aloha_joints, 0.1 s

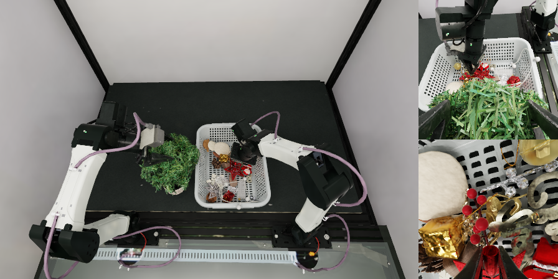R joints 34 97 59 -33 -5 48, 291 -85 48, 22 27 -94, -18 -93 -31, 13. L joints -8 64 74 -74 58 68, 188 135 307, 11 -87 -47, -99 -6 -12, 62. Camera -182 -16 941, 54 4 -84, 2 -100 -4
[-0.138, 1.124, 1.290, -1.289, 1.013, 1.190, 0.67, 0.596, 1.696, 1.034, -0.571, -0.095, 0.833, 0.14]

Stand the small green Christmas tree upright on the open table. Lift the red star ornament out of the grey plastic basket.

[-0.139, 1.129, 1.334, -1.327, 1.032, 1.198, 0.56, 0.598, 1.599, 1.022, -0.503, -0.051, 0.780, 0.00]
